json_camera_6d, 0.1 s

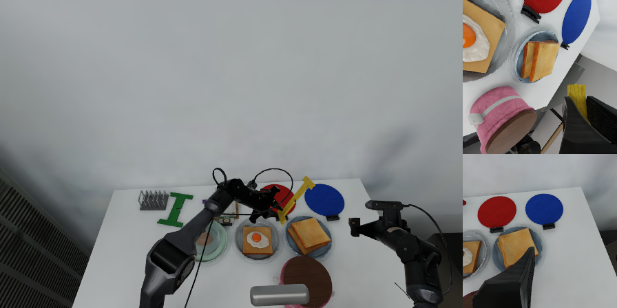R 422 210 755, 7 -1 100, 100 3 -7, 99. L 160 197 853, 74 42 53, 57 -80 -16, 19. Camera 959, -2 -70 -71
{"right": {"position": [0.422, 0.210, 0.755], "rotation": [0.025, -1.000, -0.010, 0.997, 0.026, -0.069], "gripper": 0.099}, "left": {"position": [0.160, 0.197, 0.853], "rotation": [-0.356, -0.419, 0.835, 0.573, -0.804, -0.159], "gripper": 0.019}}

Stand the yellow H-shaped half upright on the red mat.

{"right": {"position": [0.423, 0.211, 0.757], "rotation": [0.027, -1.000, -0.002, 0.997, 0.027, -0.067], "gripper": 0.100}, "left": {"position": [0.160, 0.186, 0.877], "rotation": [-0.486, -0.229, 0.844, 0.445, -0.896, 0.013], "gripper": 0.000}}
